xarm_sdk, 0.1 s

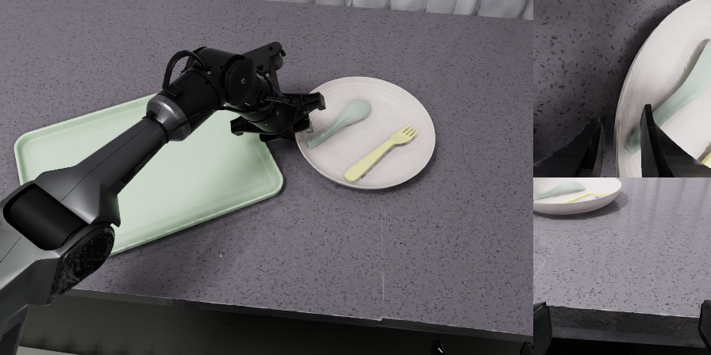R 176 -274 45, 94 11 -31, 11 -99 -2, 100. L 492 -22 30, 35 -42 -84, 9 -88 47, 30. Camera 14 -38 645, 53 7 -85, 13 -99 0
right.set_servo_cartesian([176.2, -274.3, 44.6, -176.6, -71.7, 2.9])
right.set_gripper_position(850)
left.set_servo_cartesian([492.1, -22.4, 30.1, 150.6, -15.3, 14.6])
left.set_gripper_position(252)

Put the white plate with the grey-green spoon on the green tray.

left.set_servo_cartesian([494.4, -20.4, 29.3, 151.5, -16.1, 14.4])
left.set_gripper_position(0)
